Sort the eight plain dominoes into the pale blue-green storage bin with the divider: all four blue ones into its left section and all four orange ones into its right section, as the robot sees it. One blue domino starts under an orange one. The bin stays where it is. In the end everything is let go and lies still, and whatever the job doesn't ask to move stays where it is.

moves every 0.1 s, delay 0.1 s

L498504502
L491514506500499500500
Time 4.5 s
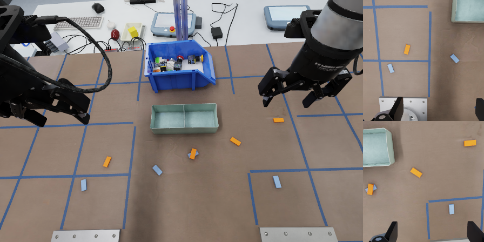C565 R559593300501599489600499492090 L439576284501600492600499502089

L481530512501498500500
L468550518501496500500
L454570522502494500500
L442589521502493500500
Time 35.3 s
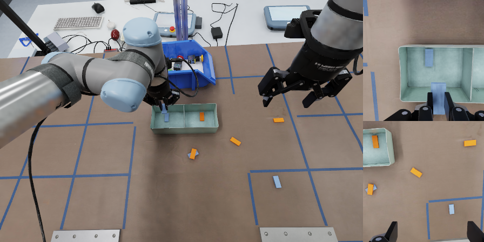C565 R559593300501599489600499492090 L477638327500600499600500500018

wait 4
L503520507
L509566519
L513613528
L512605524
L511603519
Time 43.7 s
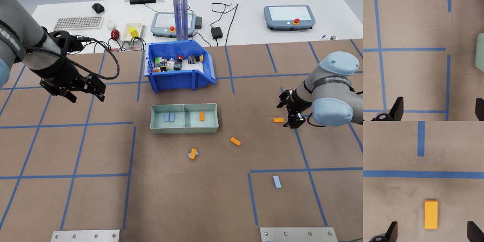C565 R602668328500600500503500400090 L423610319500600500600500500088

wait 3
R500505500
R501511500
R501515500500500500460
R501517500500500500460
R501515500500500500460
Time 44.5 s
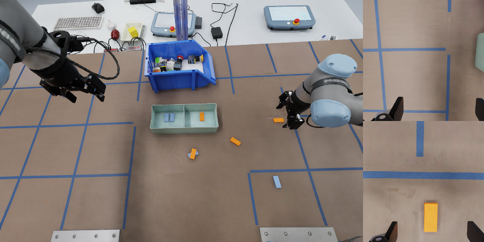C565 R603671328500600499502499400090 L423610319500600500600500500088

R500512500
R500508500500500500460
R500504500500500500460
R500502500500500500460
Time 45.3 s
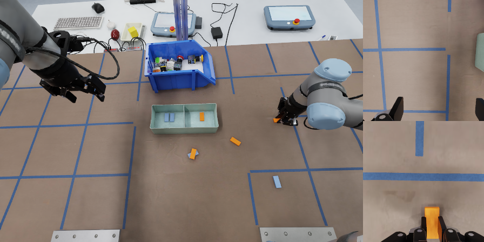C565 R603674328500600499502499400018 L423610319500600500600500500088

R500500500500500500482
R498494500500497500482
R496489500500494500490
R481477499500485500490
R467464499501478500490
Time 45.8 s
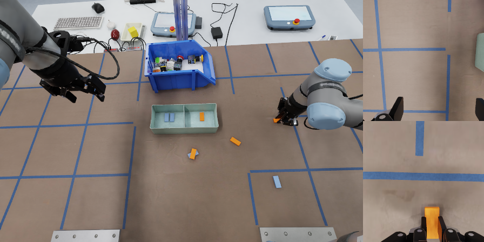C565 R602673327500600499505499400018 L423610319500600500600500500088

R449455499501472500490
R435449497501468500490
R426447497501466500490
R440458497501474500490
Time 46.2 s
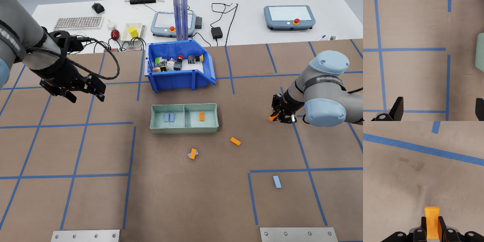C565 R592665327500600499525499403018 L423610319500600500600500500088

R437458497500473500490
R435457496500473500490
R427453496500470500490
R442461497501476500490
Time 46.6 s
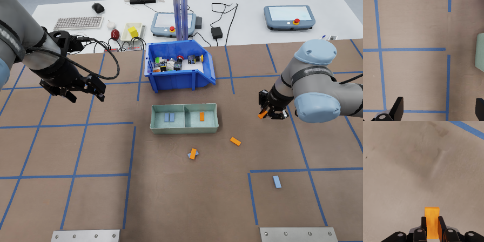C565 R574654326500600499549499413018 L423610319500600500600500500088

R438459496501474500490
R435457496501473500490
R427453496501470500490
R442461497501476500490
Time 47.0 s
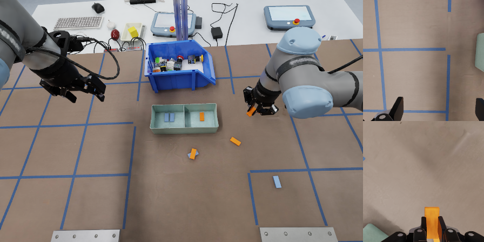C565 R559644325500600499567499426018 L423610319500600500600500500088

R438459496501474500490
R435457496501473500490
R427453495501470500490
R441461496500476500490
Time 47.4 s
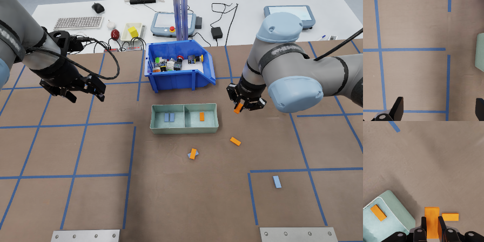C565 R546636324500600499580500440018 L423610319500600500600500500088

R440461496500474500490
R440461496500473500490
R442463496500472500490
R445465496500472500490
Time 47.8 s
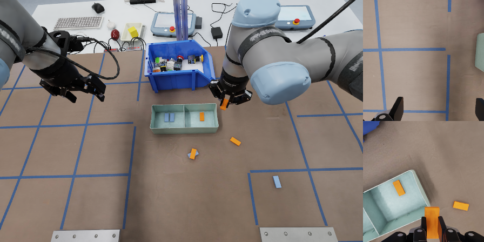C565 R529625323500600499593500462018 L423610319500600500600500500088

R456472496501477500490
R466478497501481500490
R478485498501487500490
R487491499500492500490
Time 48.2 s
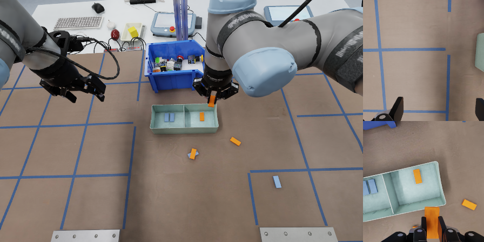C565 R519619322500600500598500480018 L423610319500600500600500500088

R492494499500496500490
R496497500
R497498500
R498498500
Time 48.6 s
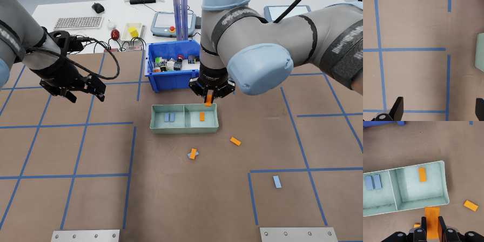C565 R517618322500600500599500483018 L423610319500600500600500500088

R499498500
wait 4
R498511505500499500490
R492541517500496500490
R486582530500493500490
